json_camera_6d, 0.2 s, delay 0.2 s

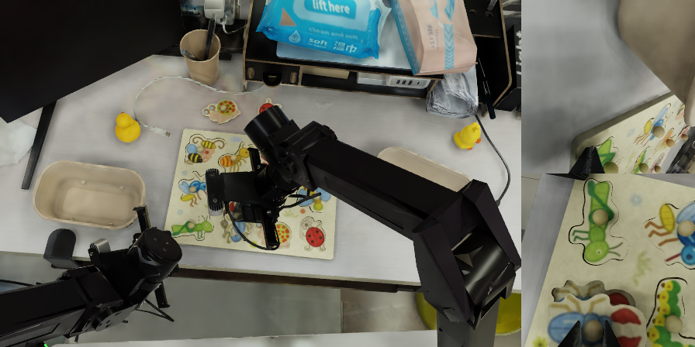R -35 69 853, -49 47 73, -17 -88 45, 11. L -158 113 856, 14 -27 95, -14 -96 -25, 0. Camera 850, 2 -40 -91
{"right": {"position": [-0.035, 0.069, 0.853], "rotation": [-0.853, -0.100, -0.512, -0.167, -0.877, 0.450], "gripper": 0.011}, "left": {"position": [-0.158, 0.113, 0.856], "rotation": [-0.980, 0.098, 0.174, -0.140, -0.959, -0.247], "gripper": 0.000}}

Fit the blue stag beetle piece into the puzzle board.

{"right": {"position": [-0.040, 0.082, 0.860], "rotation": [-0.840, -0.118, -0.530, -0.182, -0.858, 0.480], "gripper": 0.000}, "left": {"position": [-0.163, 0.123, 0.861], "rotation": [-0.984, 0.091, 0.156, -0.123, -0.970, -0.210], "gripper": 0.000}}
